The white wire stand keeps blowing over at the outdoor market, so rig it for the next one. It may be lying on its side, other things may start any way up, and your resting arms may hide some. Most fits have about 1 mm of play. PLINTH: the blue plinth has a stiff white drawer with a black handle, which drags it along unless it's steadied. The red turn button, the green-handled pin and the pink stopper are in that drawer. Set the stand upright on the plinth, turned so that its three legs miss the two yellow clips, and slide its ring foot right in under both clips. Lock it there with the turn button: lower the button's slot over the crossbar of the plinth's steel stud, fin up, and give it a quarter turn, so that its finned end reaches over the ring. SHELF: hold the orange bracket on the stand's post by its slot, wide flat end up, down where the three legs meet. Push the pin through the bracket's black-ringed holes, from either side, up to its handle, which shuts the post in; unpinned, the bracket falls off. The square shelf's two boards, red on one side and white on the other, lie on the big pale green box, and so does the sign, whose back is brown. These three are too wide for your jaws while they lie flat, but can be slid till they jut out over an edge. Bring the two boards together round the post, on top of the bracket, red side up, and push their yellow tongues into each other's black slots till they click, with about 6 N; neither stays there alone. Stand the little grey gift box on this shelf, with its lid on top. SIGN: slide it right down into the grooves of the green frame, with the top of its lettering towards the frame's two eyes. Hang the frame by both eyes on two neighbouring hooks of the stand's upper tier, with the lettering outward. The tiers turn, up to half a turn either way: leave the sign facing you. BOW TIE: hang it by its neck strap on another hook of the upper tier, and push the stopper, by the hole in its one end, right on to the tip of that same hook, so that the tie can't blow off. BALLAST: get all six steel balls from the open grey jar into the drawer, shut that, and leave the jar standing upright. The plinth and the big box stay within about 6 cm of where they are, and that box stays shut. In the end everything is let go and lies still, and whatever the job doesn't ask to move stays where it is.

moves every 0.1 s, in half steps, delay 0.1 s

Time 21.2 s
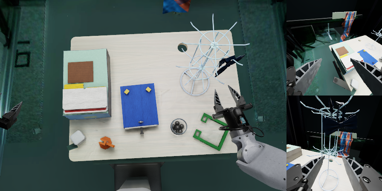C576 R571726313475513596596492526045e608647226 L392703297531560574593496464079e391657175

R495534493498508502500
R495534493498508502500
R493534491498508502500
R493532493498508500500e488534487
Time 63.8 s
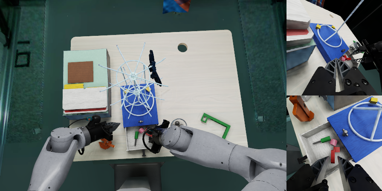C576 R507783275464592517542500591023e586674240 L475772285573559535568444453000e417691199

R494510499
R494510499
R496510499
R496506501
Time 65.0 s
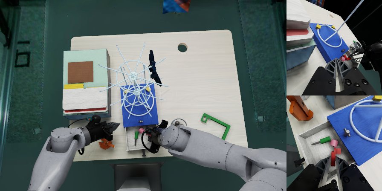C576 R506785275463591517542500591011e586675240 L475772285573559535568444453000e417691199

hold
R500462498502498500490
R500422498
R502432514516492500490
R508460527530486496490
R509480523530484496490
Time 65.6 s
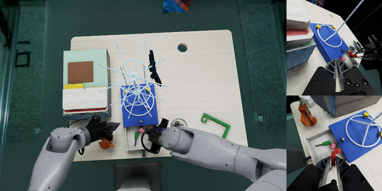C576 R507774277464590525536488592011e590671240 L475772285573559535568444453000e417691199

R505484526530484496490
R506492515520490497490
R502492514520490497490
R505492524528486496490
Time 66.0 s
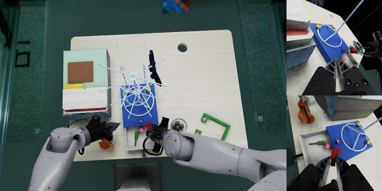C576 R508772281464586537528472592011e591670239 L475772285573559535568444453000e417691199

R502496512518490498490
R506500513520490495490
R503498522528486494490
R502500512518490498490
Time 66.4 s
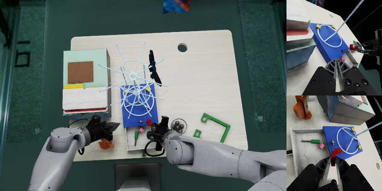C576 R509771285462579548518455588011e591670239 L475772285573559535568444453000e417691199

R499502510518490498490
R498504516526486497490
R497506508518490498490
R497508506516492496490
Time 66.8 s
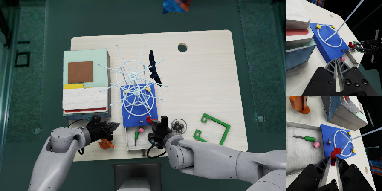C576 R509771288460572557510441581011e590671239 L475772285573559535568444453000e417691199

R495506511520488497490
R495510507518488498490
R499508504512494496490
R496506503510494499490
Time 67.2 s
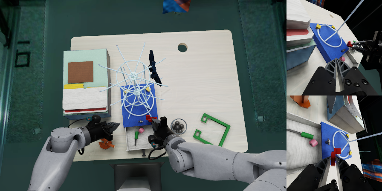C576 R508773290457565563502431572011e588673239 L475772285573559535568444453000e417691199

R495504507514492498490
R497506506514492498490
R495506505514492498490
R497506504512494498490
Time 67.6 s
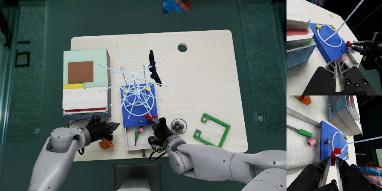C576 R508773291455559567497424565011e587674240 L475772285573559535568444453000e417691199

R496508503506496499490
R498510500
R498510500504498499490
R498510500
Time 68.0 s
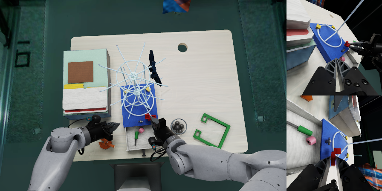C576 R508775292454556568495421561011e585676240 L475772285573559535568444453000e417691199

R498510500502498500490
R496508503504498499490
R496506501
R498504498
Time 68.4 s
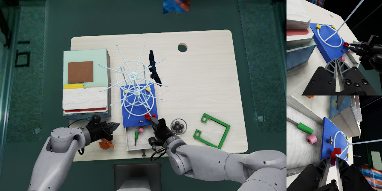C576 R507776292453555569494420559011e583677240 L475772285573559535568444453000e417691199

hold
hold
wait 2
R498500500500500502514
R498500500500500500508
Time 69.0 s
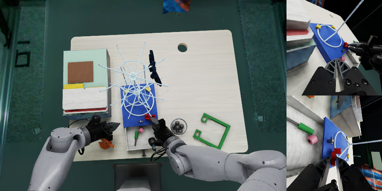C576 R507777292453555569494420559012e583678239 L475772285573559535568444453000e417691199

hold
hold
hold
hold
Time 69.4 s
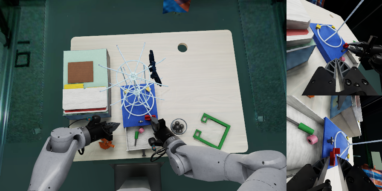C576 R507777292453555569494420559019e583678239 L475772285573559535568444453000e417691199

hold
R501492492
R502486482
R505486479490498503500
R508488481483496506500
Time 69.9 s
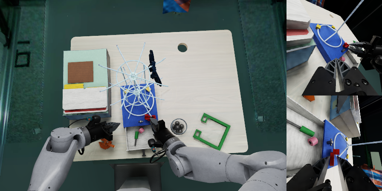C576 R507775290452555568494420560019e585676239 L475772285573559535568444453000e417691199

R510488499475496507500
R509492507469494510500
R508488517471494510500
R510490517469494510500
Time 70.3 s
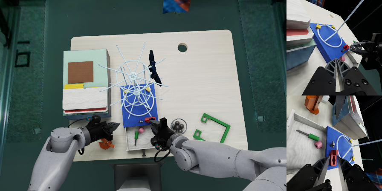C576 R507774287446565553496434575019e589671242 L475772285573559535568444453000e417691199

R508490517469494510500
R511492519471494508500
R509492519471494510505
R509492519469494510505
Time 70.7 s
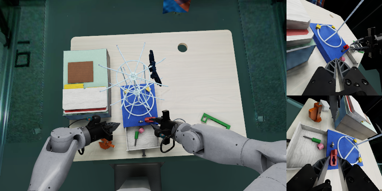C576 R507772288436571530495458591021e591666246 L475772285573559535568444453000e417691199

R511494519469494508500
R504492518471494510500
R504492518471496510500
R504494516469494510500
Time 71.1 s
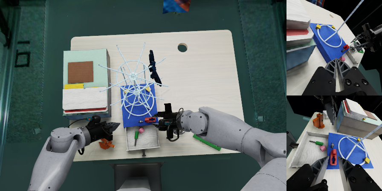C576 R509771289431571511493478597023e589665250 L475772285573559535568444453000e417691199

R504494518469494510500
R502496518471494508500
R500498514484498504500
R498500512
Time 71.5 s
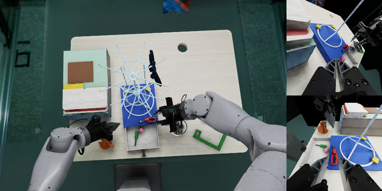C576 R509770292426567492490500599023e584667255 L475772285573559535568444453000e417691199

hold
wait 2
R496504499
R490508497
R487512496
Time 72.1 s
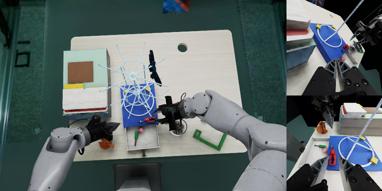C576 R509770292426567492490500599023e583667255 L475772285573559535568444453000e417691199

R489512495
R491510495
R494510497500502500500
R496510497
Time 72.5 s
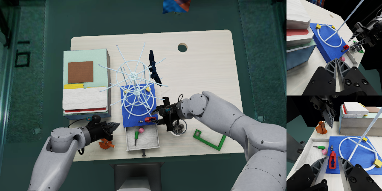C576 R506772291426567493490500600023e581669256 L475772285573559535568444453000e417691199

R493510495
R494508497
R496506497
R498506498
